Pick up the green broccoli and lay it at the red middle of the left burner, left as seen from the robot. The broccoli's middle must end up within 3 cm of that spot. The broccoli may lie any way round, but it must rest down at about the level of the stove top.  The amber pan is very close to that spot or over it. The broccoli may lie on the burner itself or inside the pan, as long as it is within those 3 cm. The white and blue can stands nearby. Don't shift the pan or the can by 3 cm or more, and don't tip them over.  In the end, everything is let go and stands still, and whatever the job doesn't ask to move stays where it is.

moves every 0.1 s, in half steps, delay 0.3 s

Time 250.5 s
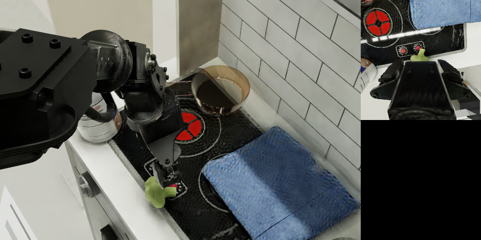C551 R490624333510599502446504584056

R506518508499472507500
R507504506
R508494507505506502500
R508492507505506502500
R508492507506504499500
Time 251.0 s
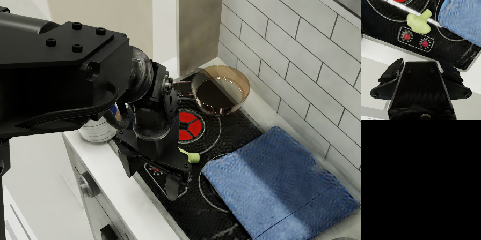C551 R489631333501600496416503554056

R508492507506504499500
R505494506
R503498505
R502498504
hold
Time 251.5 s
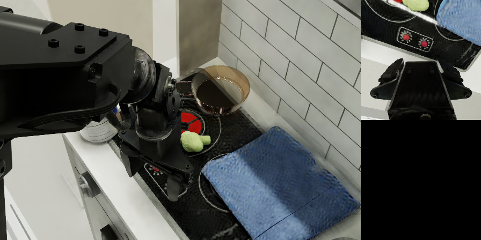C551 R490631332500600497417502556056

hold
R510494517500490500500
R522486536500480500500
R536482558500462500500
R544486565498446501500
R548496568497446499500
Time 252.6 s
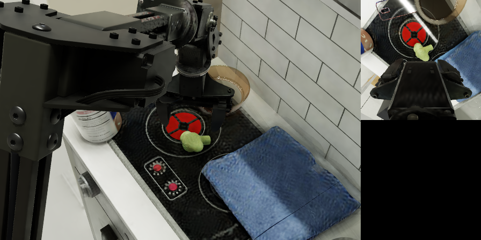C551 R502626354500600502400500509056

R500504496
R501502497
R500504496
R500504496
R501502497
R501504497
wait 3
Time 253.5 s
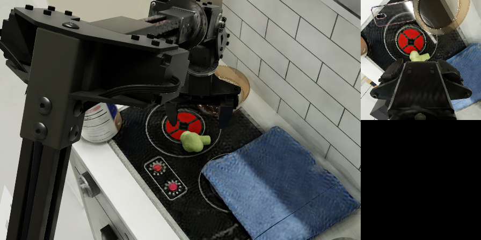C551 R503629355500600500400500506056

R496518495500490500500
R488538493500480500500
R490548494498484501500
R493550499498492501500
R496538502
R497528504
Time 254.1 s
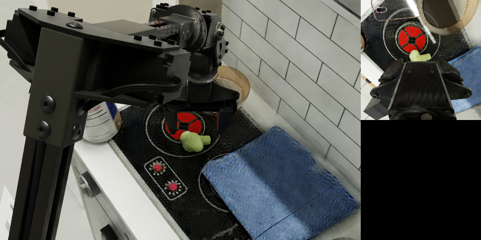C551 R502634353499600498400499497056

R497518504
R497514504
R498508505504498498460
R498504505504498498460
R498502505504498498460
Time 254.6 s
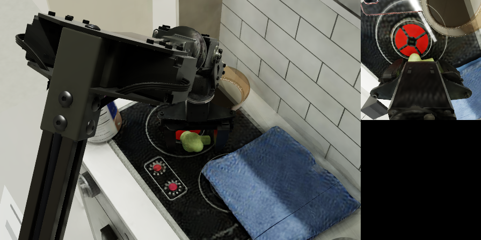C551 R502640353499600497400498496056

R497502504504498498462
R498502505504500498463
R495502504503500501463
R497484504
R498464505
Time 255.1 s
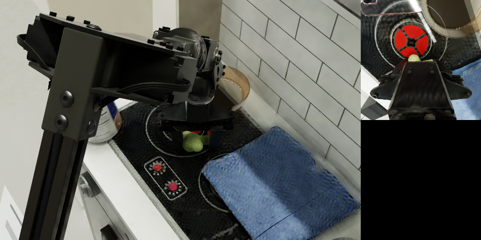C551 R502640353499600498400499496038

R493450512
R491440522
R492456519
R492480511
R493494503
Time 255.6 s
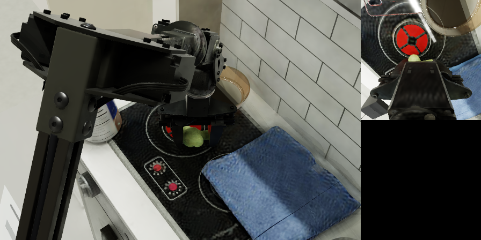C551 R502635354499600497400499496038

R494494501
R494494501
R495494503
R496496502
R496496502
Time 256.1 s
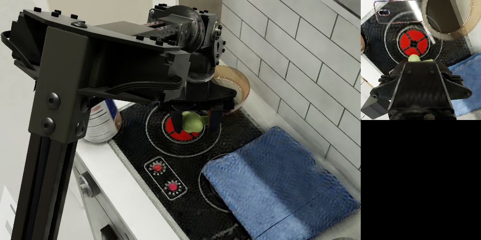C551 R502632355499600498400499495038

R496496502
R498498501
hold
hold
hold
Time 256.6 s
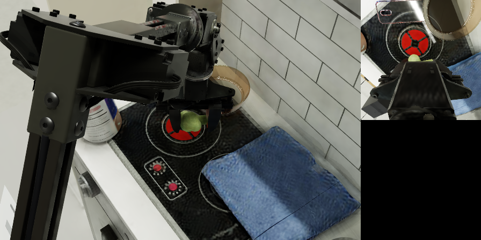C551 R501632355499600498400499495038

R492510519
R487518542501498497490
R486534540
R483556521
R492550506
R500538500
R503522501
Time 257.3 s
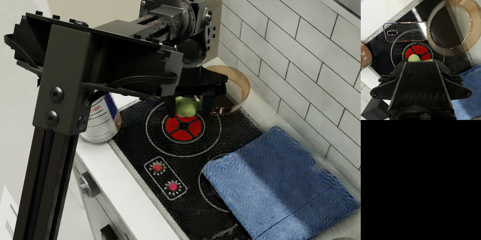C551 R498635362499600500400499495038

R504510503
R504506503
R504504505
R504506503
R504506503
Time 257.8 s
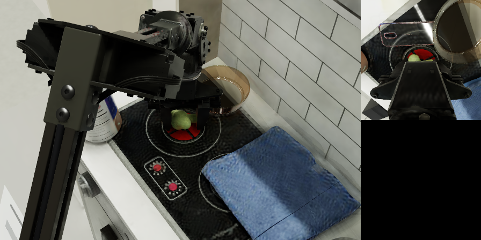C551 R498639362498600497400498495038

R503504501
R500504500
hold
hold
hold
R500500500500500500519
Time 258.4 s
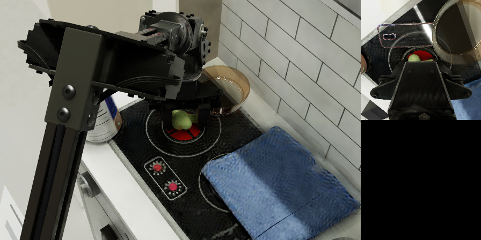C551 R498640362499600498400499495038

R500500500500500500519
R500500500500500500517
hold
hold
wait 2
R499470498
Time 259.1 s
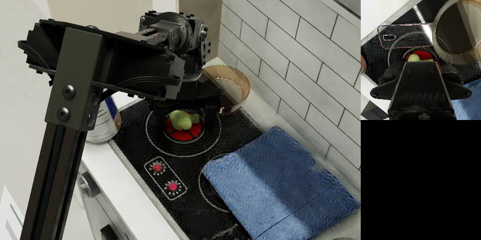C551 R498640362499600498400499495055

R498442496
R489416492
R486396489
R487432491
R491472495
R495496494
R496502491
R496502491
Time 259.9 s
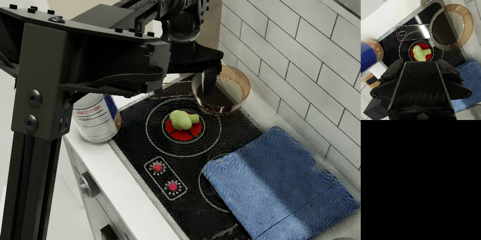C551 R497622363501600503400501495055

R496502491
R497500495
R496500497
hold
hold
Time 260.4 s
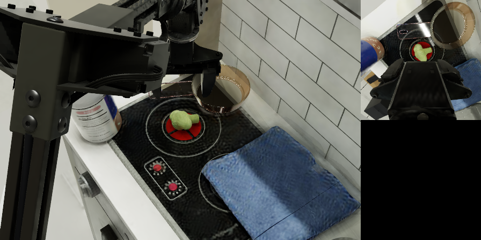C551 R497623362500600501400500495055

hold
hold
hold
hold
hold
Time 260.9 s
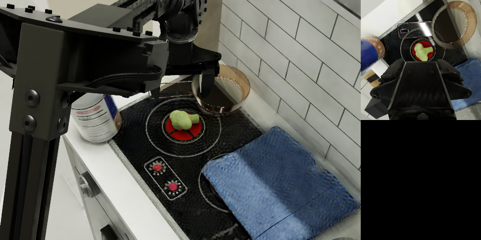C551 R497623362500600500400500495055

hold
hold
hold
hold
hold
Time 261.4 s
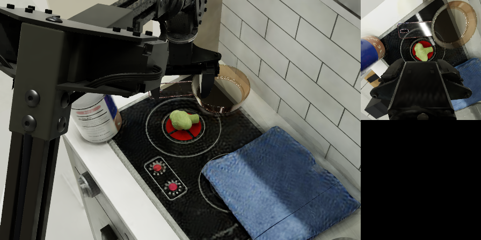C551 R497623362500600500400500495055

hold
hold
hold
hold
hold
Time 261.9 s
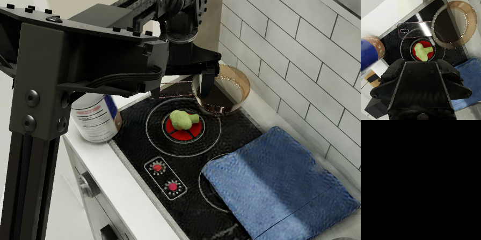C551 R497623362500600500400500495055

done
